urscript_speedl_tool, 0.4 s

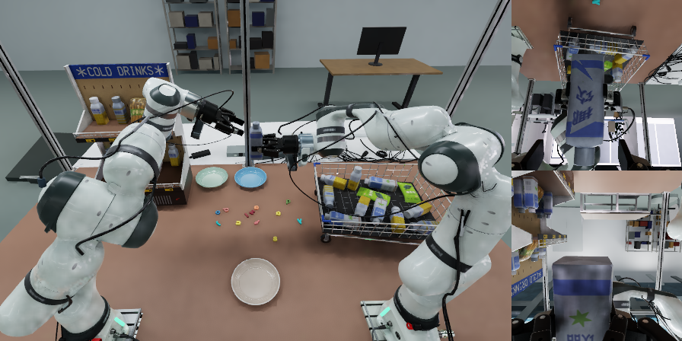R -9 520 836, -100 0 -4, 4 0 -100, 49. L -49 445 834, 89 47 1, -2 2 100, 80. Camera 996, 0 61 79, 100 0 0

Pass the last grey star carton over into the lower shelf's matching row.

speedl(in_tool([0.000, -0.002, 0.002, 0.00, 0.00, 0.00]), a=5) # right
rq_move(228) # right
speedl(in_tool([0.002, 0.003, 0.125, -0.03, 0.03, 0.02]), a=5) # left
rq_move(25) # left
